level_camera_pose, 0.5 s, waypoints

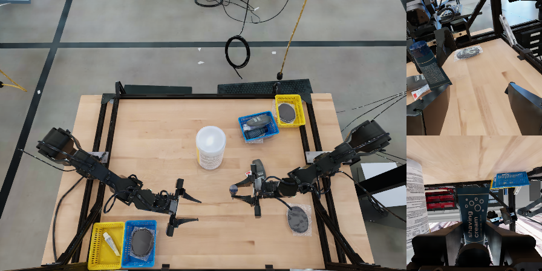R 108 881 172, -98 22 -1, -1 -7 -100, 31. L -25 850 104, 96 23 -14, -18 18 -97, 51. Camera 1011, 0 91 41, 100 0 0
R527720293402522499499493400031 L494713276596523486482518403051

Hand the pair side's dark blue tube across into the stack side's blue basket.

R516715284400499500500500400000 L505707284600499498498499400051
